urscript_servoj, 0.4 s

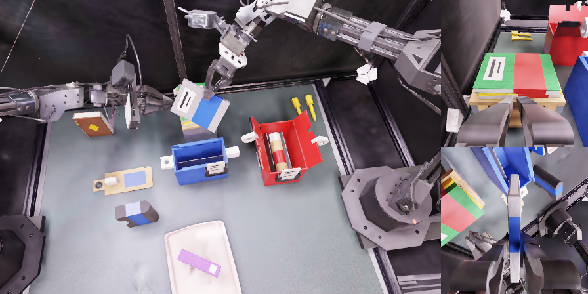R joints -49 13 -4 45 72 -32, 254 -58 229, -31 64 -70, -79 24 57, 11. L joints 53 20 23 -100 40 126, 321 41 120, 6 -91 -40, -100 -7 0, 3. Camera -122 -38 732, 43 -6 -90, -14 -99 0
servoj([-0.8489, 0.2311, -0.0766, 0.7831, 1.2627, -0.5643]) # right
rq_move(204) # right
servoj([0.9164, 0.3528, 0.4013, -1.7421, 0.7050, 2.2049]) # left
rq_move(240) # left

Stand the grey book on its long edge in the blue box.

servoj([-0.6941, 0.2648, -0.2790, 0.4790, 1.3828, -0.4952]) # right
rq_move(255) # right
servoj([0.9164, 0.3529, 0.4006, -1.7407, 0.7054, 2.2049]) # left
rq_move(244) # left
